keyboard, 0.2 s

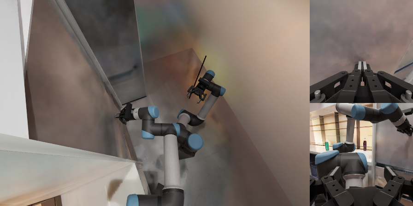R 295 1053 469, -59 0 -81, -81 1 59, 83. L -252 975 308, -87 49 7, 8 0 100, 1. Camera 1546, 0 92 38, 100 0 0

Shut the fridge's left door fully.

L> a6 s1 q1 x1
